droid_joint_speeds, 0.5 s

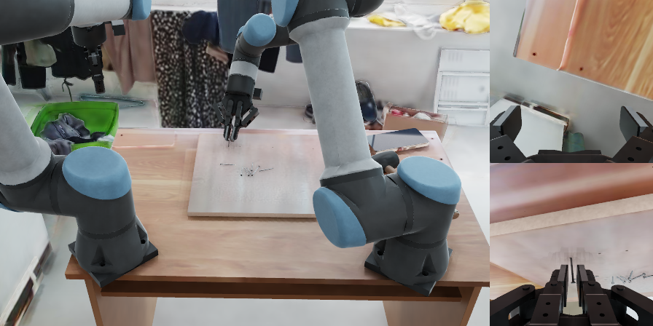R joints -217 -49 83 -80 -66 24, 404 85 44, -75 16 -65, -24 -97 3, 10. L joints -139 -106 125 -109 -90 65, 367 404 211, 0 -1 -100, -94 -33 0, 85. Camera -791 -2 837, 80 3 -60, 4 -100 0

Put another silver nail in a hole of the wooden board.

[0.24, -0.17, -0.03, -0.12, -0.43, 1.10, 0.89, 0.00, 0.00, 0.00, 0.00, 0.00, 0.00, 0.00]
